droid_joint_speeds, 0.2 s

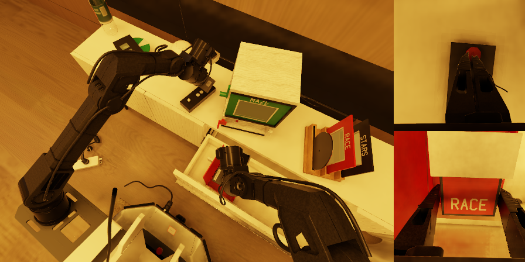R joints 43 118 -69 9 -26 33, 316 -82 256, 22 1 -98, 6 -100 0, 56. L joints -18 128 -125 24 11 1, 584 182 328, 56 -9 -82, -17 -99 -1, 0. Camera 183 -33 919, 32 21 -92, 54 -84 0

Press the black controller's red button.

[0.00, 0.00, 0.00, 0.00, 0.00, 0.00, 0.86, 0.01, 0.09, -0.10, 0.01, -0.01, 0.01, 1.00]
